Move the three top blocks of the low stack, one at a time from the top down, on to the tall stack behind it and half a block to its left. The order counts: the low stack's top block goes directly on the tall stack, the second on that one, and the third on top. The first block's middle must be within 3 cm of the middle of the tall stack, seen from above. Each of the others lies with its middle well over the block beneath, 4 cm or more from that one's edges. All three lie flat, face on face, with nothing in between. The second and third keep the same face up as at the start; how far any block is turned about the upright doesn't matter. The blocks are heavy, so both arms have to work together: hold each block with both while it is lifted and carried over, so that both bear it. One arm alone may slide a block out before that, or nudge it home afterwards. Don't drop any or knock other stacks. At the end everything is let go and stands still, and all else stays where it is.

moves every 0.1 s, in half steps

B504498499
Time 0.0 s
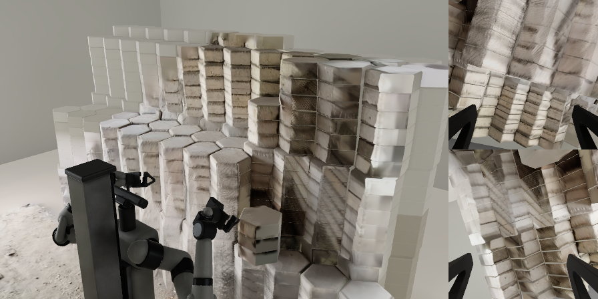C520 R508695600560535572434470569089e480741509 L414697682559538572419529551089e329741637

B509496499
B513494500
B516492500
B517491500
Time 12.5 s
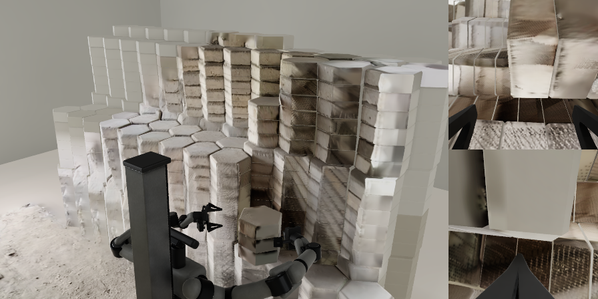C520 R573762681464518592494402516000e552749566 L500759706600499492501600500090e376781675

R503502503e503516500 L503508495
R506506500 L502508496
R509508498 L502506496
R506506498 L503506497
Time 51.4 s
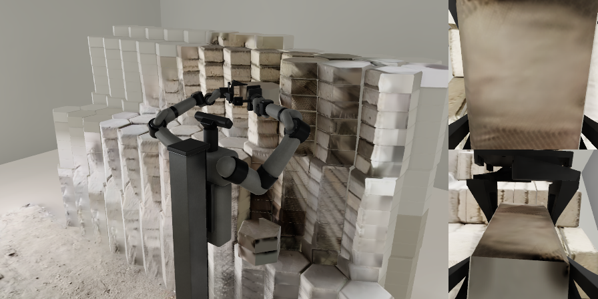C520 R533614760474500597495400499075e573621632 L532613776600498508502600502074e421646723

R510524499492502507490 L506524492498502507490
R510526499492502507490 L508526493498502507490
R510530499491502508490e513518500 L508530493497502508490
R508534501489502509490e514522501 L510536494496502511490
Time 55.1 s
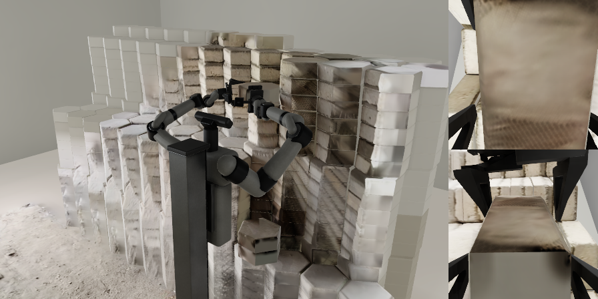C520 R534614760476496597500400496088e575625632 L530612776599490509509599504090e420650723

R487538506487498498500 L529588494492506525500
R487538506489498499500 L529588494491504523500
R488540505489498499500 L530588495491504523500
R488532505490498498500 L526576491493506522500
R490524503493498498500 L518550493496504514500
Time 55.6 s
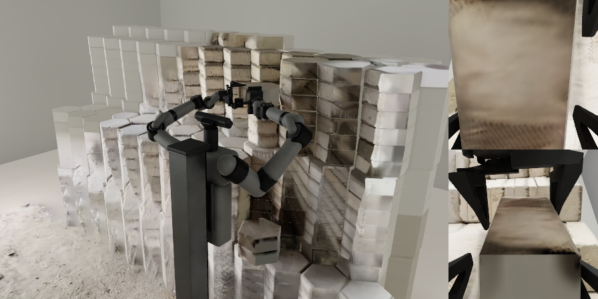C520 R534616760476498597500400498089e575626632 L531616776599494509506600503091e420650723

R493518504494498500500 L516544494496504514500
R494518502 L516544494496504514500
R494510502 L516536494496504514500
R494504502 L518530493496504514500
R494498502 L518524493498502513500
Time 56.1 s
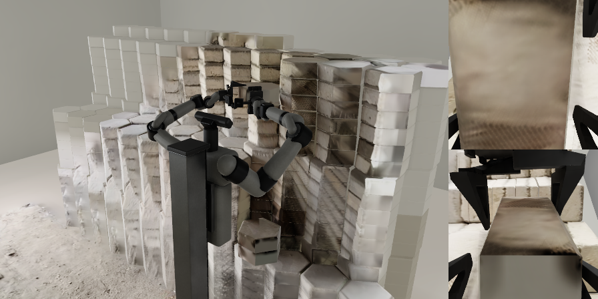C520 R534616760476499597500400499090e575625632 L531616776600496509504600502091e420649723

R494492502 L516516494498502510500
R494486502 L516510494497502508500
R496482501 L515508495497502508500
R494482500 L510506497498502507500
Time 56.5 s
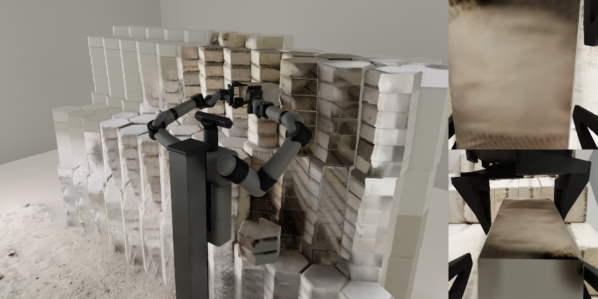C520 R534616761476501597500400502090e574625633 L532616775600498508502600502090e420648723

R496478498 L509502498498502507500
R499478498 L509506498498502507500
R499480498 L509510495
R497484497 L507514496
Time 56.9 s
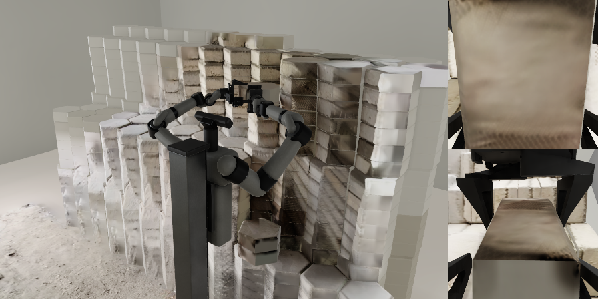C520 R534615761476502597500400502090e574624633 L532615776600498509502600501090e421647723

R497484497 L507514496
R497484497 L507514496
R497484497 L508514493
R500486497 L506510495
R502490499 L505506496
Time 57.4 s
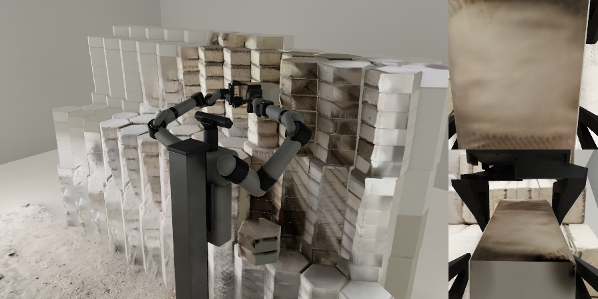C520 R533615761475501597500400501090e574624633 L533616776600500508500600501090e421647723

R500492500 L503504497
R500492500 L503502497
R499496498
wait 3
L500494500
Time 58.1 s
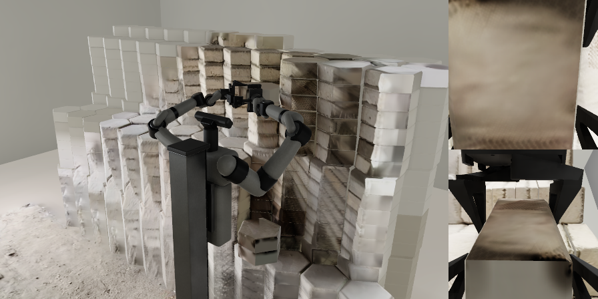C520 R533614761475501597500400501090e574624633 L533616775600501508499600501090e421647723

R500496500 L500488500
R500496500 L500486500
L498482501
L497480503
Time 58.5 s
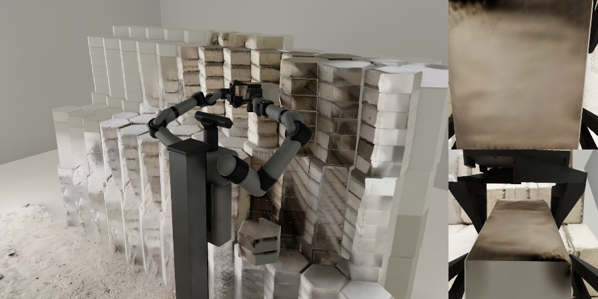C520 R533614761475501597500400501090e574624633 L534615775600501507499600500090e421646723

L495484504
L497488505
L497492505
L497490505
L495492504
L495492507
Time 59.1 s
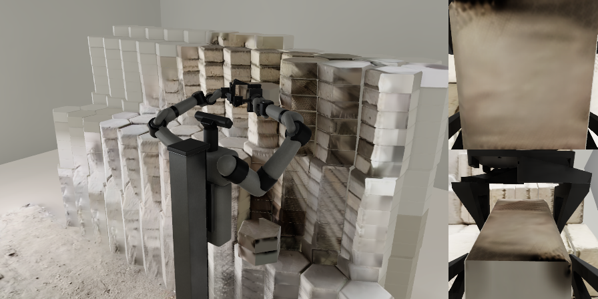C520 R533614761475501597500400501090e574624633 L534615774600501507499600500090e422646723

L495492504
L497492503
L498496501
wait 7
R506496482 L482498497
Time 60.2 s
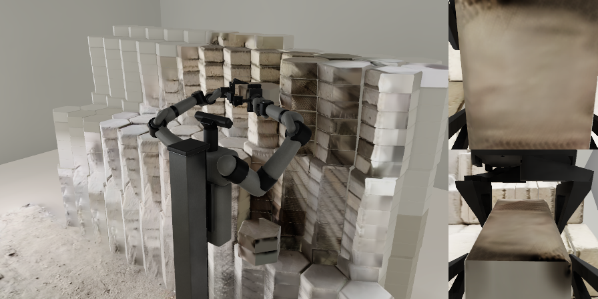C520 R533614761475501597500400501090e574624633 L533614775600501508499600501090e422646723

R510496465 L463498497
R513496457 L452496496
R516498457 L457494490
R516500457 L463494484502500499460
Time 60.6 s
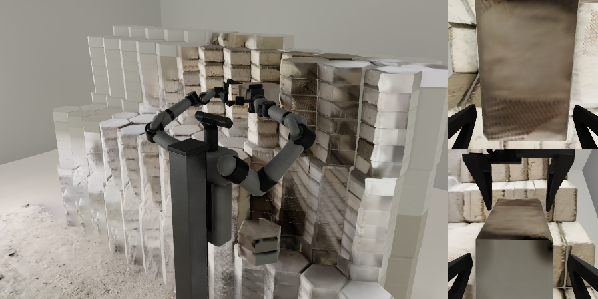C520 R534613752474500597500400500090e577626625 L524614775600501508499600500083e417652721

R517500459 L466494485502498499460
R520502462 L476496481502492499460
R519502460 L485500479499486498474
R519502460 L491502471499486498489
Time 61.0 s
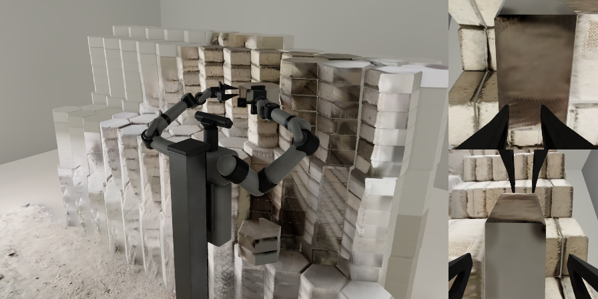C520 R536612744474500597500400500090e579628618 L520612771599499513501600501029e414658719

R517502464 L490508477500486500500
R513502478 L492508488498490501500
R510504484 L495504491498492501500
R508504482 L497502490499492498500
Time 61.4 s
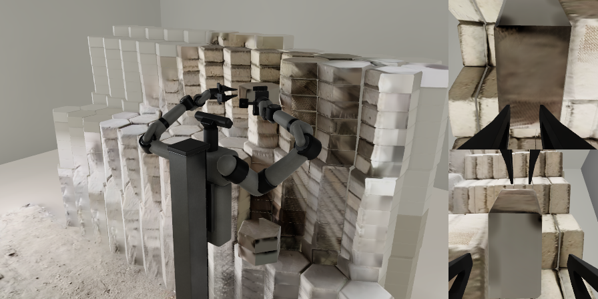C520 R539612739475500597500400500090e580630612 L519613768598499521501600500027e412663716

R508504482 L498504486500494500500
R507502484 L498506491500494500500
R504506489 L502502496500494500500
R503506492 L510502497
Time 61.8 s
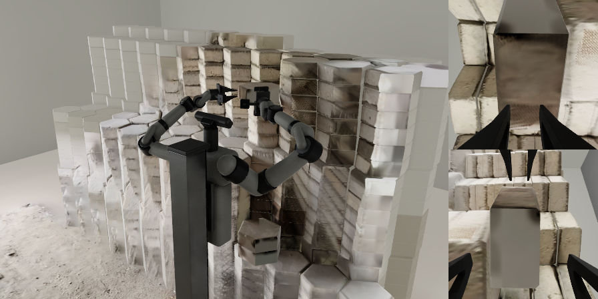C520 R540612736476500597500400500090e580632609 L518613766597498524501600500027e411665715

R502506496 L513502500
R500504497 L514500501
R500504500 L513500500
R500506500 L506500500
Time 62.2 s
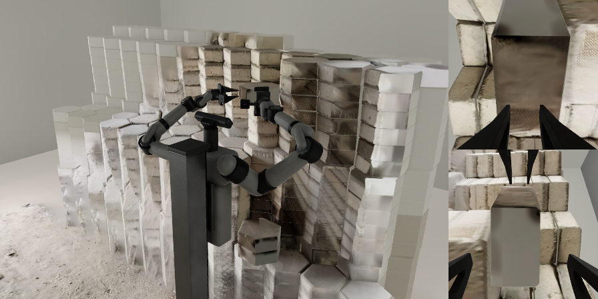C520 R540612735476500597500400500090e580632608 L520613766597498524502600500027e411664715

R500504500 L503500500
R500504500
hold
hold
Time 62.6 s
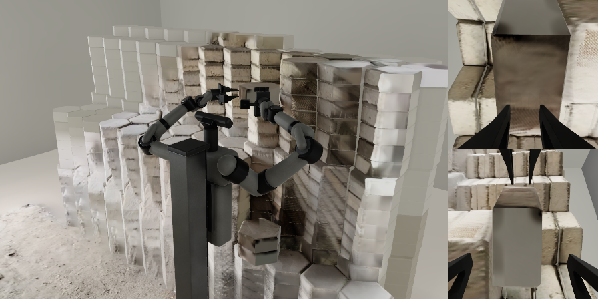C520 R540613735475500597500400500090e580632608 L520613767597498524502600500027e411664715

hold
hold
hold
L508498501
L514496504
